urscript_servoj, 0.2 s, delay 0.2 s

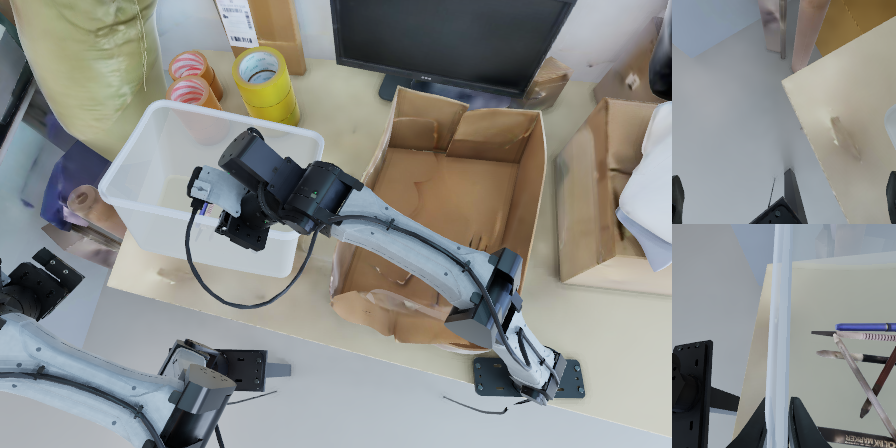R joints 61 128 136 -52 -24 -8, 219 231 256, -4 77 -64, 98 -10 -18, 10. L joints 67 59 85 -86 7 12, 96 484 292, 31 41 -86, 80 -60 0, 98. Camera 2 -4 852, 35 8 -93, 2 -100 -7
servoj([1.0702, 2.2353, 2.3713, -0.9096, -0.4130, -0.1412]) # right
rq_move(230) # right
servoj([1.1661, 1.0266, 1.4833, -1.5041, 0.1201, 0.2102]) # left
rq_move(0) # left

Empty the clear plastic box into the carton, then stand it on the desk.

servoj([1.0370, 2.1199, 2.3164, -0.7791, -0.5066, -0.1013]) # right
rq_move(255) # right
